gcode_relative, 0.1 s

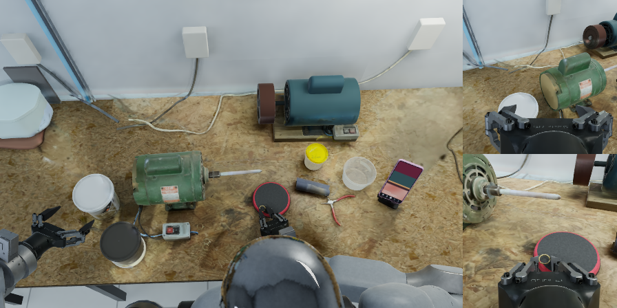R 392 -48 24, 81 27 -53, 31 -95 -1, 21. L 303 456 280, 74 -30 -60, -39 -92 -1, 102. Camera -41 46 1210, 48 0 -88, -3 -100 -2

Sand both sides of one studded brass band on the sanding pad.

T1 G91 G1 X-1.2 Y1.6 Z-0.3 A0.0 B0.0 C0.0 S18.0
